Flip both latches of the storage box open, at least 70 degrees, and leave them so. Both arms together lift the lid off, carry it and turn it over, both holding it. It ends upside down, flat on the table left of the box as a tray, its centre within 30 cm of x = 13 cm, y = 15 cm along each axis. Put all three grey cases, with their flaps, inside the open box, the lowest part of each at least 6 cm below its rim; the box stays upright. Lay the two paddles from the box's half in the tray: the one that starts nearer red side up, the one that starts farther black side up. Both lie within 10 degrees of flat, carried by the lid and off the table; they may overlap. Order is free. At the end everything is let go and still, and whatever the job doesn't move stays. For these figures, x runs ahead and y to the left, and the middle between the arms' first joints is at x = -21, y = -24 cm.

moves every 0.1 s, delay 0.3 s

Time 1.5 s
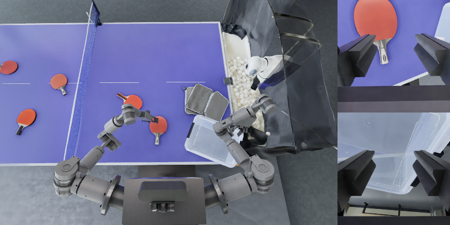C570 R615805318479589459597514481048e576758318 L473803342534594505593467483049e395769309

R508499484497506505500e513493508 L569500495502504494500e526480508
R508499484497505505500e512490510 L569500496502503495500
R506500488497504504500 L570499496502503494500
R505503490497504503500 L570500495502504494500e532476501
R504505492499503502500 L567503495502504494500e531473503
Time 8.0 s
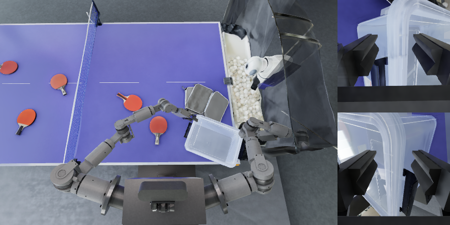C570 R635819315430571504568569473044e624750324 L547819350568572488568432472045e427742317

R500500500500500500491 L500499500500500500491
R500500500500500500491 L500500500500500500491
R500500500500500500491 L500500501500500500491
R499500501500500500491 L501499500500500500491
R499500500500500500491 L500500500500500500495
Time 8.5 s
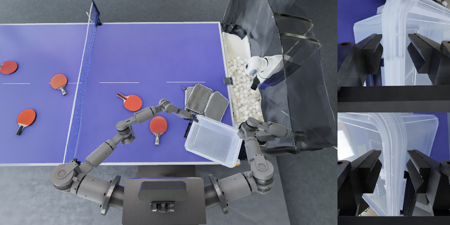C570 R634820315430571504568569473031e623751324 L549819349568572488567431472031e429742315

R500500500500500500491 L500500500500500500495
R500500500500500500495 L500500500500500500495
R500500500501500500495 L500500500500500500506
R500500500500500500495
R500500500500500500506
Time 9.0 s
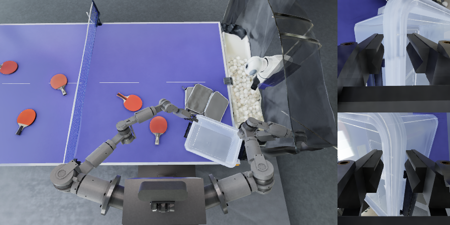C570 R634820315430571504568568473028e623751324 L548819349568572488567431472029e429742316

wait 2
R500489500 L500489500
R500478500 L500478500
R492473510501499500500 L489473508501499500500
R483471520501497500500 L480471514501497499500
R468472536501496500500 L464473523501495498500
R457473549502494500500 L451474531502494498500
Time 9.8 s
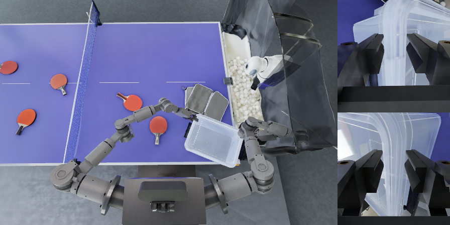C570 R633814316430571504568568474028e620749325 L548814349568572488568432472029e424741319

R452475553503493500500 L444476534503493498500
R451476554504493501500 L444477533503492497500
R448477552507492503500e460489504 L443477529505492496500
R446477550509491504500e464496499 L441475525507492495500
R444478545512489507500 L439475521509491495500
